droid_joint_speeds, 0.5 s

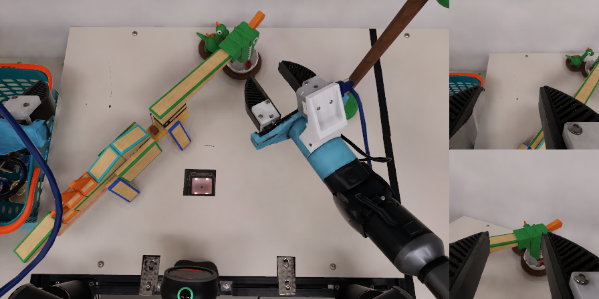R joints 24 76 -35 -10 -28 10, 379 -91 223, 86 49 -16, 49 -87 -3, 49. L joints -21 56 -68 18 55 -20, 300 253 321, 82 -1 -58, -1 -100 0, 53. Camera 117 -22 690, 28 1 -96, 1 -100 0

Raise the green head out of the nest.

[0.10, 0.07, 0.01, 0.13, -0.07, 0.60, 0.47, 0.00, 0.00, 0.00, 0.00, 0.00, 0.00, 0.43]
